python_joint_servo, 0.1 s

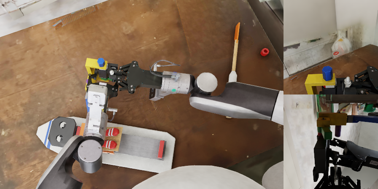R joints 25 54 -59 -97 -127 25 -18, 444 -51 200, 52 85 9, -85 52 1, 6. L joints -28 31 64 -107 -41 18 31, 473 -31 154, 83 -49 -28, -53 -84 -9, 46. Camera 154 5 979, 25 -12 -96, -44 -90 0
right.servo_j([0.444, 0.948, -1.027, -1.700, -2.211, 0.442, -0.309])
right.gripper.move(0.006)
left.servo_j([-0.489, 0.538, 1.120, -1.873, -0.722, 0.320, 0.547])
left.gripper.move(0.046)

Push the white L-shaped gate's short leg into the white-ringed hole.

right.servo_j([0.452, 0.946, -1.023, -1.683, -2.200, 0.442, -0.327])
right.gripper.move(0.000)
left.gripper.move(0.000)
